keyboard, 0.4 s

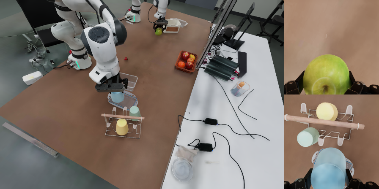R -98 583 440, 7 99 8, -99 8 -6, 64. L 255 769 1474, 0 100 0, -100 0 -4, 78. Camera 863, 6 81 59, 100 -8 0

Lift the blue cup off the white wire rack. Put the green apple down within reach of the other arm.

R> d14 r8 w37 k1 q8 x39 L> a40 s25 q6 x40
